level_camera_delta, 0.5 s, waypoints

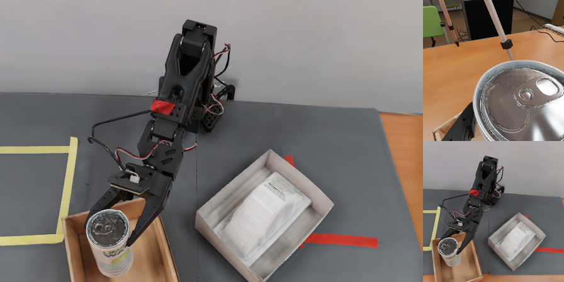R -72 512 197, -28 14 -95, -96 3 29, 50. Camera 686, 8 83 56, 100 -9 0

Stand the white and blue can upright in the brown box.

R500542501502500499479
